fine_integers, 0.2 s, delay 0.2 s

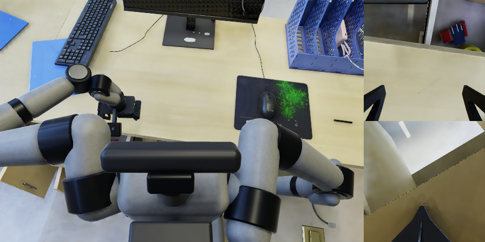R 293 -283 -170, 81 0 -58, 33 82 46, 0. L 309 185 74, 2 2 -100, 2 100 2, 89. Camera -113 -9 859, 46 -1 -89, -1 -100 1
29267,-28293,-16999,6603,21157,3429,0,30872,18498,7364,250,31200,254,8941

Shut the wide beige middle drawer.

31181,-28620,-17020,6626,21132,3470,0,30872,18498,7364,250,31200,254,8941
